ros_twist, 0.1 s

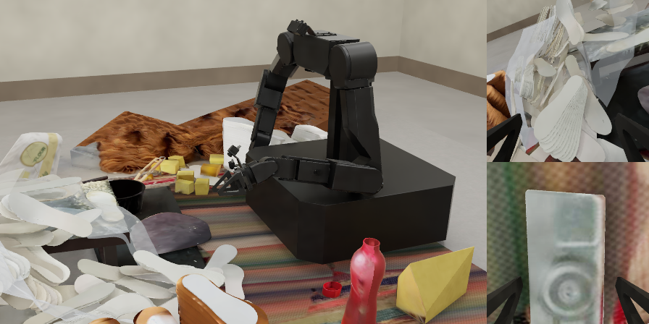R 117 -427 22, 26 -4 -97, -17 -99 -1, 99. L 448 219 311, 94 -1 -33, -11 -95 -29, 99. Camera 909 1684 962, -32 -88 -34, -94 35 0

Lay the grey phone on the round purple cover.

right_twist: {linear: {x: 0.000, y: 0.000, z: 0.000}, angular: {x: 0.00, y: 0.00, z: 0.00}}
right_gripper: {position: 0.059}
left_twist: {linear: {x: 0.000, y: 0.000, z: 0.000}, angular: {x: 0.00, y: 0.00, z: 0.00}}
left_gripper: {position: 0.099}
